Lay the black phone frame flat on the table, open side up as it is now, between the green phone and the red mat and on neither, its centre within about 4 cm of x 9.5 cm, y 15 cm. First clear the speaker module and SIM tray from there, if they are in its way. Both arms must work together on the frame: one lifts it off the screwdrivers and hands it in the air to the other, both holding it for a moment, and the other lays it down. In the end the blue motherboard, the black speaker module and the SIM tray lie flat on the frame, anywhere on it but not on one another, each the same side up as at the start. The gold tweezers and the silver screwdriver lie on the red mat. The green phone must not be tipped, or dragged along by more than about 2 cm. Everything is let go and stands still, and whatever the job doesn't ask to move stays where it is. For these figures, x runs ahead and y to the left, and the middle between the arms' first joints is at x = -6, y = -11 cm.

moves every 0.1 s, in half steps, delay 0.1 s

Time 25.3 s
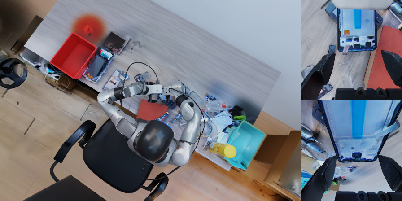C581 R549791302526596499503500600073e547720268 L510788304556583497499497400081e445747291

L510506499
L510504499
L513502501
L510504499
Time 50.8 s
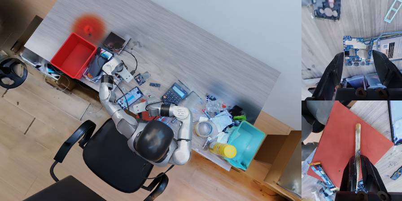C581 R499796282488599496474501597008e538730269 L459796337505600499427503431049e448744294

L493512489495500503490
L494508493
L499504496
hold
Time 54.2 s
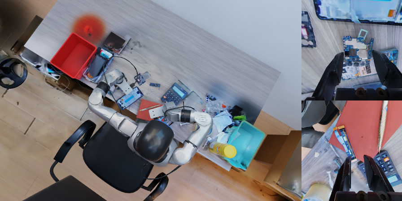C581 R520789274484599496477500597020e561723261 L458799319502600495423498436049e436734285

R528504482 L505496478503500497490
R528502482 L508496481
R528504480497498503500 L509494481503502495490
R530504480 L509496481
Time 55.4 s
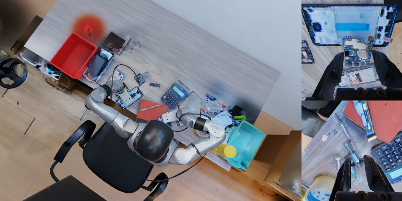C581 R537791268481598496477499597020e575720247 L460798306504600497420501440049e441715285

R526512481 L493506473498498501490
R528512480497498503500 L495508474
R528514480 L494508477e492502494
R526514481 L494508479499498502490e490504492
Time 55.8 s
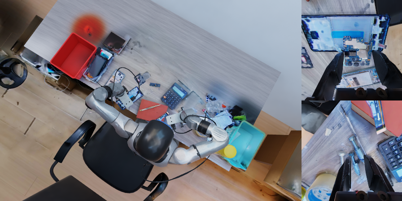C581 R541792266480598496477499597020e577720242 L461798302505600497420503440049e442713285

R525512483 L488510478
R523512484 L481512474496500507490
R521510484496500501500 L487506483
R518510483 L490506484
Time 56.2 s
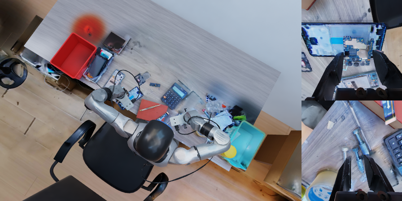C581 R545794265479598496476499597020e579720239 L461799299505600497420502441049e441713285

R517510485 L488506485499502502490
R515510486 L488506487
R513508486497500503500 L489506489
R509506487 L491504490e492506494
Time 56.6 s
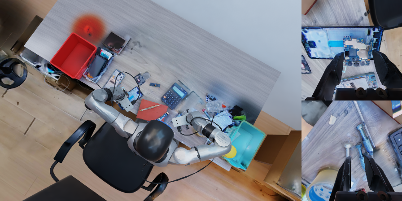C581 R548795264479598496476499597020e580720237 L461800297505600497419502441049e442713285

R507506488 L488506493
R507506488 L487510489
R511508487 L481512484496498507490
R511508487 L489510489
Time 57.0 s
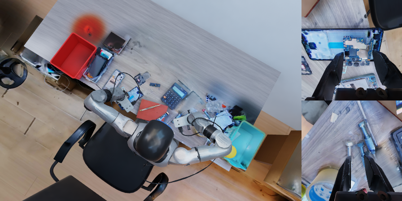C581 R550795263478598496476499597020e580720235 L462800297505600497419502442049e441714284

R511508487 L489510490
R510506489 L489510490
R509506487 L490508492
R509506487 L490508492
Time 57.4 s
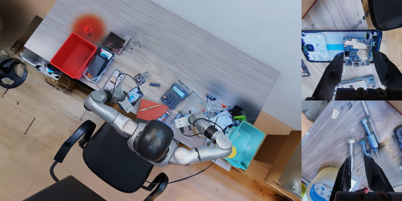C581 R551796262478598496476499597020e580720234 L462801296505600497419502442049e440714284

R509508487 L491510490
R509508487494502502500 L491510490
R511508487 L489510490
R507506488 L490508492
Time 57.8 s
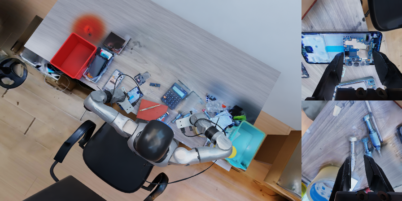C581 R553796262478597495476499597020e581721233 L462802295505600497419502441049e440715284

R503504489 L490506492
R501504489 L490504494
R501504489 L490504494
R500504492 L490504494
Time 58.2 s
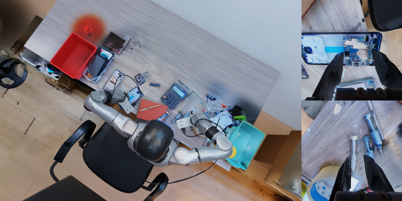C581 R553797261478597495476500597020e581721233 L462802295505600497419502441049e440716284

R500502492 L491504496
R500502494 L495502497
R498502494
hold
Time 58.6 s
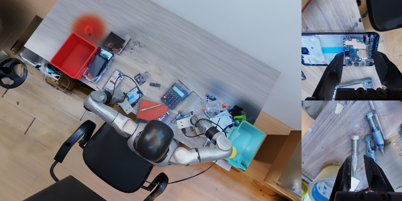C581 R554797260478597494477501597020e581721233 L461803294503600496419501441049e440716284

hold
hold
hold
R499510496 L498500501500502500514
R500522494 L498500501500502500513
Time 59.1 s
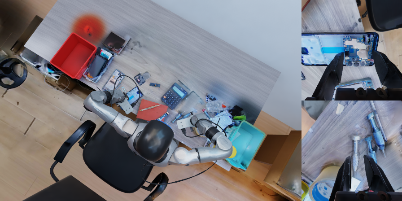C581 R553797260478597493477502597020e581721233 L460803294503600496419500441052e439716284

R501522496 L500500500500502500509
R502524501
R503528503
R503534503
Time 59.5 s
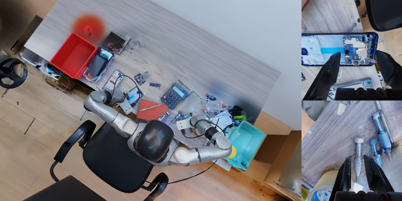C581 R553801259477597492477502597020e581723233 L460803294503600496419500442060e440716284

R503522503
R503516503 L503488503499498498500
R501514504 L507476504
R501510502 L508480500
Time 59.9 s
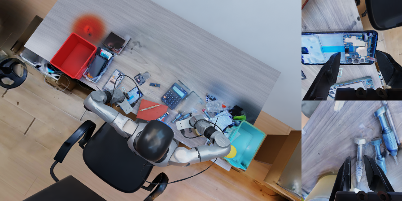C581 R553805259477597493478502597020e580726235 L460801295503600497418500443060e440715284

R501504502 L518488499495490497500
L526490505495486495500
L531488515495484495500
L531486515495484495500
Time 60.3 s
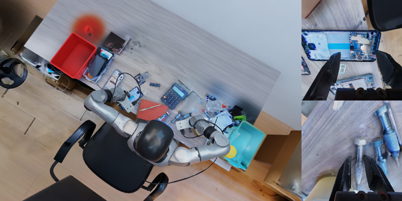C581 R553806259477597493477502597020e580726235 L463799296504600495421500439060e441713284

L526488514497486495500
R501500502502500501485 L529492515497486495494
R501500502502500501485 L531494517497486495494
R500500500500500500494 L534494520497484495500
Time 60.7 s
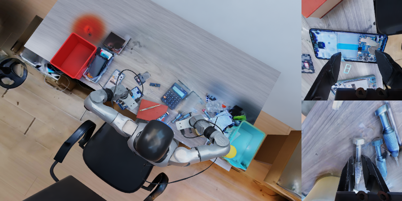C581 R553806259477597494477501597010e580726235 L467798298506600493426500433057e439716284

L533494522499484496500
L533494522498484494500
L528494521499486496500
L527492522499486496500
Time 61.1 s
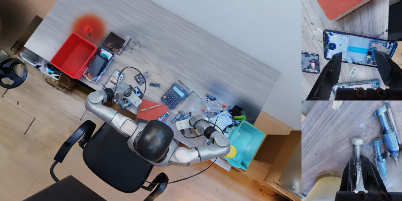C581 R553806259477597494477501597008e580726235 L472798301510599491432500427055e437724284

L529492523499486496500
L531492523499486496500
L531494525499486496500e510526514
L527494524499486496500e512522515
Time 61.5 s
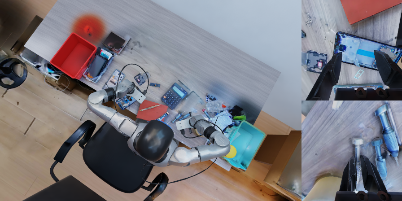C581 R553806259477597494477501597008e580726235 L478797304513599490438501421055e437731286

L522498513495486497500
L525500508493484496492
L531494517497484495492
L532494520498484494500
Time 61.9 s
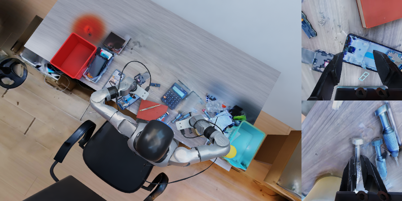C581 R553806259477597494477501597008e580726235 L482797307516598490445500416050e439735288

L530494521499486496500
L530494521499486496500
L527492522501486496500
R500496500 L527492522500486494491
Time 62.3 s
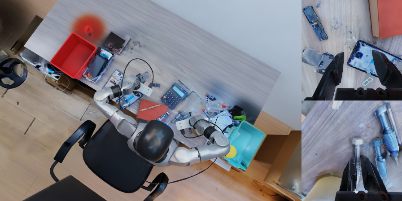C581 R553806259477597494477501597008e580726235 L487797309519598489453499412048e442740291

R500494500 L531492523500486494491
R500490500 L535492522500486494495
R500488500 L533492522500486494500
R500486500 L531490523500486494500
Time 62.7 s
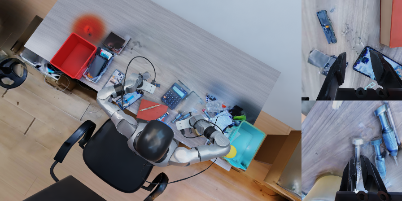C581 R554805259478597494477501597008e580726235 L492797312522597489460499408040e446743293

R498486501 L529490523502486493500
R498484501 L529490523502488493500
R498482501 L528490521502488493500
R498480499 L528488521502490493500
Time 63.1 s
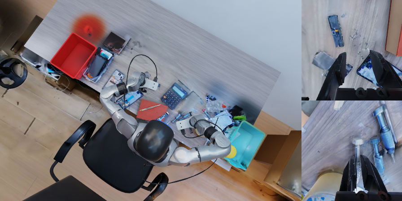C581 R554803259478597494477501597008e581724234 L497797315525596490469498405040e449745295

R498480499 L526488520503490495500
R498482499 L524488519503492495500
R496484501 L523490517505492495500
R496486501 L521490515505494495500
